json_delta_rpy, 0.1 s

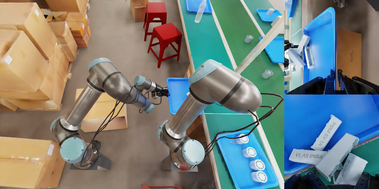R 442 -532 11, 0 0 -100, 91 -41 0, 79. L 468 -249 -9, 0 -77 -64, -1 64 -77, 13. Camera -130 -31 1015, 50 -1 -86, 1 -100 2

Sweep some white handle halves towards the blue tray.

{"right": {"position": {"x": 2.8, "y": 18.2, "z": -0.1}, "rotation": {"roll": 0.0, "pitch": -0.2, "yaw": 2.5}}, "left": {"position": {"x": 0.0, "y": 0.0, "z": -0.4}, "grip": 0.00}}
